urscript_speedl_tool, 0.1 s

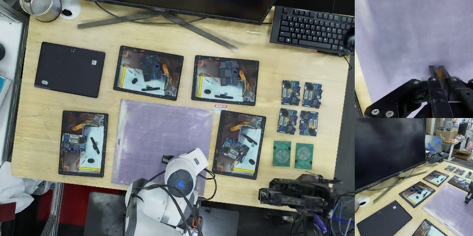R 14 1083 -162, 0 100 3, -97 0 24, 9. Camera 1103, 0 100 -1, 100 0 0

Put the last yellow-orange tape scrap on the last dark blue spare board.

speedl(in_tool([0.000, 0.000, 0.000, 0.00, 0.00, 0.00]), a=5)
rq_move(254)
